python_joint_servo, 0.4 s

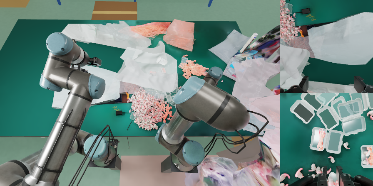R joints 55 -84 130 -136 -90 59, 416 -380 48, 0 0 -100, 100 -7 0, 21. L joints 73 -125 111 -102 -82 -15, 373 313 420, 45 0 -89, 0 100 0, 87. Camera -154 31 1078, 49 1 -87, 5 -100 2
right.servo_j([0.958, -1.466, 2.273, -2.378, -1.574, 1.030])
right.gripper.move(0.021)
left.servo_j([1.277, -2.188, 1.944, -1.780, -1.439, -0.264])
left.gripper.move(0.087)

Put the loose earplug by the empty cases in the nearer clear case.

right.servo_j([0.956, -1.463, 2.276, -2.384, -1.572, 1.028])
right.gripper.move(0.022)
